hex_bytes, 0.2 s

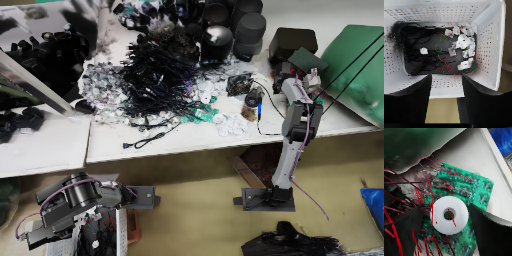R 547 843 495, 95 30 -5, -5 -1 -100, 73. L -570 941 -90, -62 78 -8, -13 0 99, 49. Camera 920, -1 93 37, 100 2 0

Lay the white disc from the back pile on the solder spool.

8BA8486C88F980F7BC26B8609307397518168D96F3
